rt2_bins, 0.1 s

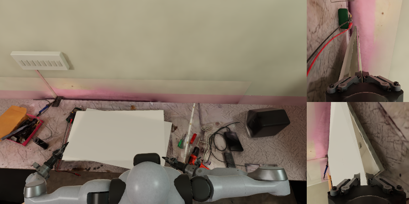R 252 -86 98, 54 72 -44, -37 -27 -89, 14. L 412 584 88, 85 -53 -5, 5 0 100, 2. Camera -129 -27 1360, 55 -1 -83, -6 -100 -3

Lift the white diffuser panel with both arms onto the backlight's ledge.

0 128 128 128 128 128 128 255 128 128 128 128 128 128 255
